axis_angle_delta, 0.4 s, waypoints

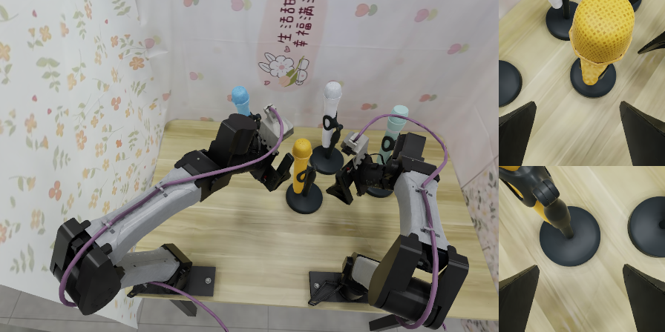R 250 -192 147, 48 68 -56, 81 -58 -1, 83. L 243 -22 223, 50 -73 -46, -81 -58 5, 84. Camera -181 41 857, 55 1 -84, 4 -100 2

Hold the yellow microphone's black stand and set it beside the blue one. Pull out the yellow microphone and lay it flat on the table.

right position: 1.6 6.3 -2.8; rotation: 0.46 -0.23 0.86 20.0; gripper: 5.0
left position: 2.4 -6.3 -2.0; rotation: -0.81 -0.56 -0.16 17.4; gripper: 6.2
